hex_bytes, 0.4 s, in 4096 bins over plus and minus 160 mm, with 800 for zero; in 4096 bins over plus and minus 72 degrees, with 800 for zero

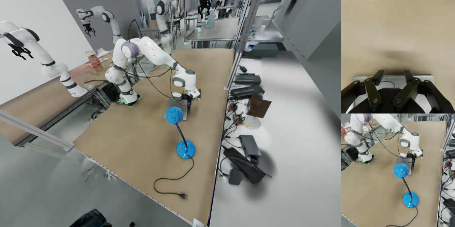R 96 716 685, 1 100 0, -19 0 -98, 63. Camera 745, -9 75 66, 99 12 0

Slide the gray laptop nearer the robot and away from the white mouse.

7EC8058D3800800800003
